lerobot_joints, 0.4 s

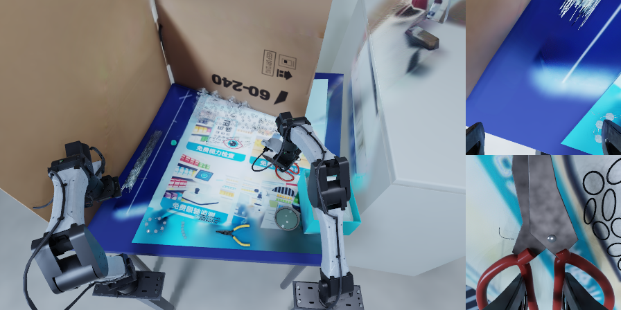R joints 16 137 119 -72 0 -37, 447 -188 35, 0 -1 -100, 79 -61 0, 28. L joints 24 76 63 -68 0 0, 225 413 135, 14 7 -99, 41 -91 0, 84. Camera -154 -13 972, 57 2 -82, 6 -100 1
{"right_j1.pos": 15.5, "right_j2.pos": 136.6, "right_j3.pos": 118.5, "right_j4.pos": -72.0, "right_j5.pos": 0.2, "right_j6.pos": -37.3, "right_grip.pos": 28, "left_j1.pos": 24.4, "left_j2.pos": 76.4, "left_j3.pos": 62.8, "left_j4.pos": -67.6, "left_j5.pos": -0.1, "left_j6.pos": 0.3, "left_grip.pos": 85}

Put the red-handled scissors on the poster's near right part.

{"right_j1.pos": 15.6, "right_j2.pos": 135.8, "right_j3.pos": 121.9, "right_j4.pos": -76.3, "right_j5.pos": 0.2, "right_j6.pos": -37.2, "right_grip.pos": 23, "left_j1.pos": 24.4, "left_j2.pos": 76.4, "left_j3.pos": 62.8, "left_j4.pos": -67.6, "left_j5.pos": -0.1, "left_j6.pos": 0.3, "left_grip.pos": 86}
